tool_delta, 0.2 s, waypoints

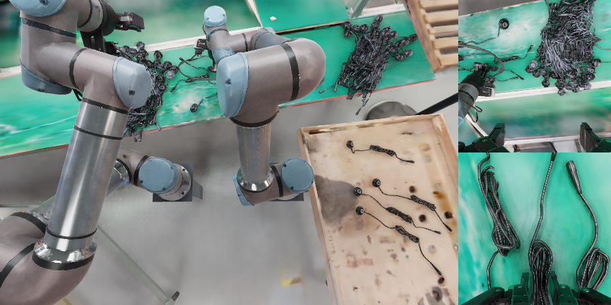R -47 966 628, 0 100 0, 14 0 99, 27. L -289 543 480, 1 85 53, -100 2 -1, 88. Camera 986, 0 97 23, 100 0 0

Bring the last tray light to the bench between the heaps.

R500500500500500500473
